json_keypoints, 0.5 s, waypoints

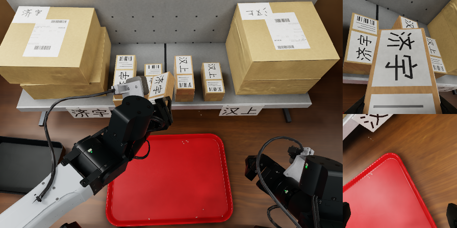R 184 -240 217, 62 12 -77, -41 -80 -45, 92. L 338 31 290, 82 -32 -47, -6 -87 49, 56. Camera 51 0 784, 46 -1 -89, 1 -100 1
{"right": {"points": [109.6, -253.6, 310.3, 207.1, -195.0, 242.5, 161.6, -284.4, 192.4]}, "left": {"points": [238.8, 69.6, 346.6, 335.3, -2.1, 309.0, 339.8, 64.3, 271.5]}}

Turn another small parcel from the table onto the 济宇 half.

{"right": {"points": [108.7, -381.9, 311.5, 174.2, -363.0, 197.7, 95.1, -444.0, 195.0]}, "left": {"points": [317.5, 44.1, 313.0, 422.9, 30.8, 254.3, 421.7, 66.1, 254.9]}}
